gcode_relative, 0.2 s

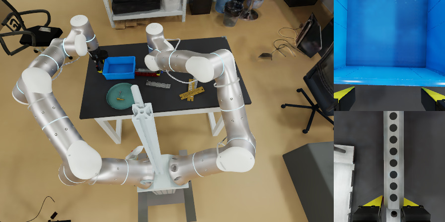R 707 -32 41, 0 0 -100, 98 -19 0, 18. L 791 394 68, -1 0 -100, -100 6 1, 85. Camera -173 -29 1036, 48 -3 -88, -9 -100 -2

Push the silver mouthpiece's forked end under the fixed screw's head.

T1 G91 G1 X-2.2 Y-11.6 Z1.0 A0.0 B0.0 C0.0 S0.0
